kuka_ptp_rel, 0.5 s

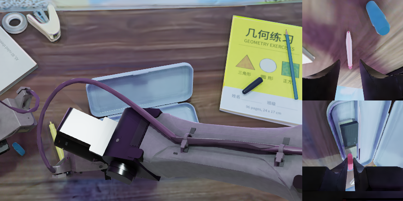R joints 66 109 72 -46 20 -31, 204 -31 38, 36 -3 -93, 93 11 35, 11. L joints -11 81 41 -50 0 51, 185 303 23, 0 0 -100, -88 -48 0, 40. Camera 1 11 699, 41 -7 -91, -4 -100 6

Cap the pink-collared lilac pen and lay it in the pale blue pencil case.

R: GRIP(0.0)
L: PTP_REL {A1 -0.05, A2 1.45, A3 -1.88, A4 3.22, A5 -0.03, A6 -0.14}
L: GRIP(40.0)
